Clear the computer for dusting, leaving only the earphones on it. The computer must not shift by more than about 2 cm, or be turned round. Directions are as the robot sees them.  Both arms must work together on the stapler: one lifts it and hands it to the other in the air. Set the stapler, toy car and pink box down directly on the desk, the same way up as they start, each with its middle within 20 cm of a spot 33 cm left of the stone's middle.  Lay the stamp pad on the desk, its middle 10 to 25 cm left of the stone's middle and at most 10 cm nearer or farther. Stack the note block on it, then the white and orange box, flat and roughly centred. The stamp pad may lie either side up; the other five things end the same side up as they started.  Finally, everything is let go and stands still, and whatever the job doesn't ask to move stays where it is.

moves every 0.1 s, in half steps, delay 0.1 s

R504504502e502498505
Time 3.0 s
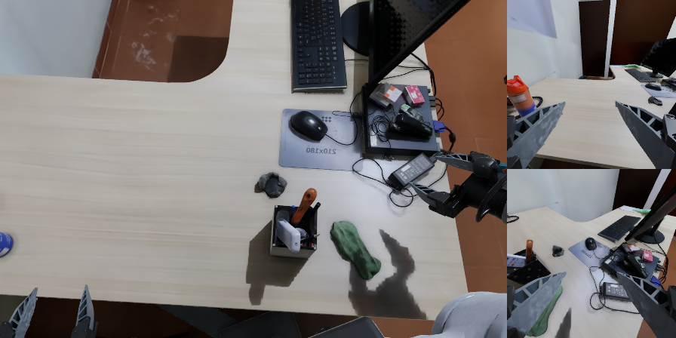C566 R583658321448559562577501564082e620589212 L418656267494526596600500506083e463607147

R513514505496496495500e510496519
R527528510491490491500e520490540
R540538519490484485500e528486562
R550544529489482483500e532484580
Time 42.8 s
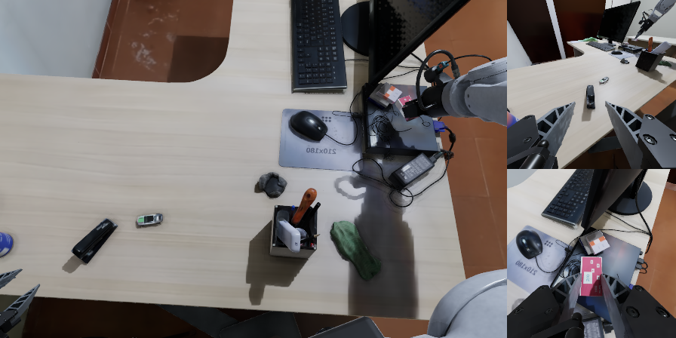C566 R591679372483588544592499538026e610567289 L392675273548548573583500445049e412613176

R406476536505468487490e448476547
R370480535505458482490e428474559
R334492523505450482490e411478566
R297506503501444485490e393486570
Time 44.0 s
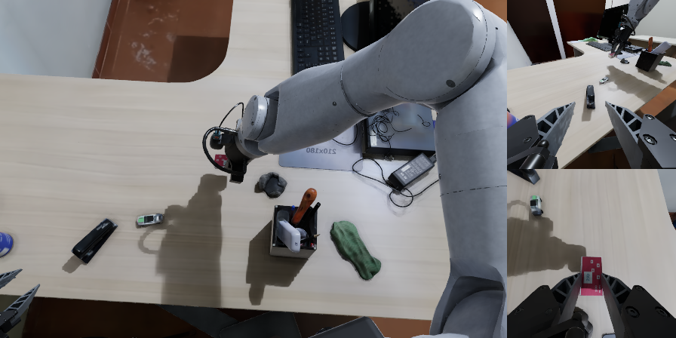C566 R477692335459591511505491599026e549571314 L392675273548548573583500445049e412613176

R378526304485460508490e414540484
R416516347488470505490e436532484
R451508404493482505490e461518488
R480504457496492503490e482508495
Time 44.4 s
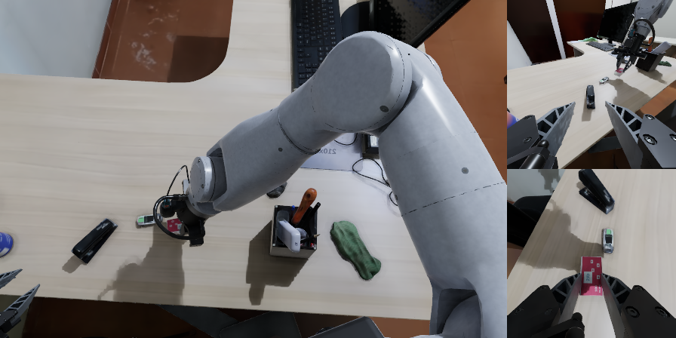C566 R455696302454589492481499598026e534578312 L392675273548548573583500445049e412613176

R494500486
R498500495
R497500496
R497500496
R497500496
R497500496
hold
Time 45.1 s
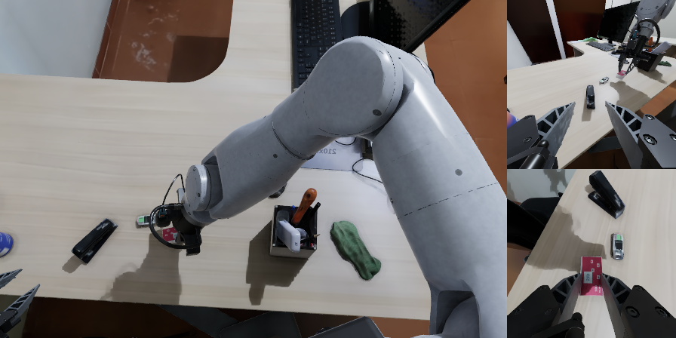C566 R454696298454588490478500598026e532579312 L392675273548548573583500445049e412613176

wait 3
R500508500
R500518500
R501526498
R503530499
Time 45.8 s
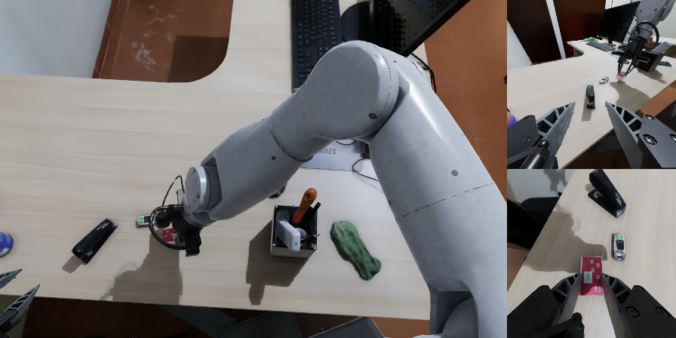C566 R454699298454588490478500598026e531581311 L392675273548548573583500445049e412613176

R503524499
R503516499
R500512500
R502508501500500500529
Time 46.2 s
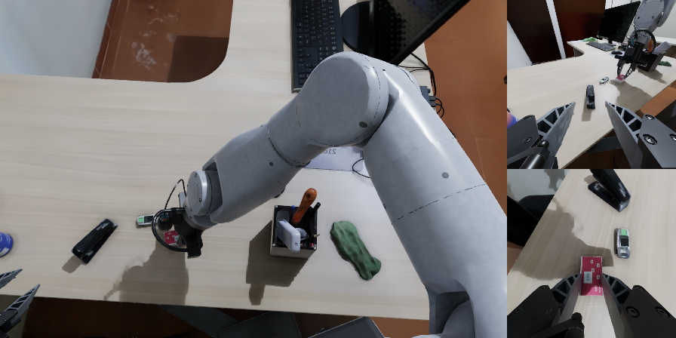C566 R454702298454588490478500598026e530584311 L392675273548548573583500445049e412613176

R503504499500500500529
R502502501500500500523
R502502501500500500505
hold
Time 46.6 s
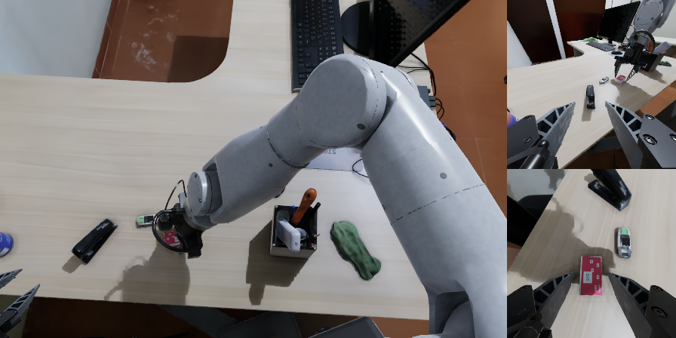C566 R454703298454588490478500598053e530584311 L392675273548548573583500445049e412613176

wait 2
R506488501
R512476502
R529458502500510500509
R540446497500520500509
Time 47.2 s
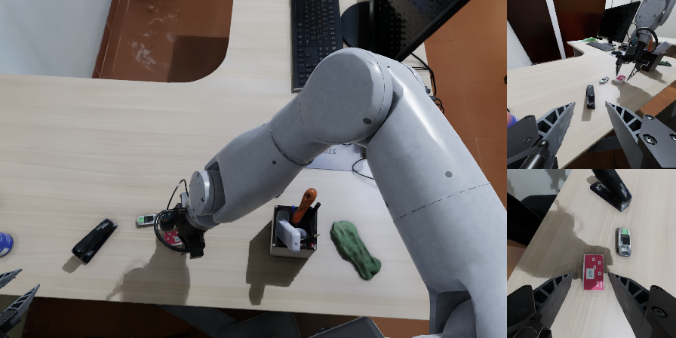C566 R456700298454588490479500598055e533581312 L392675273548548573583500445049e412613176

R551440489500526500518
R555438486500530500514
R546448486500526500515
R534460487499520502509
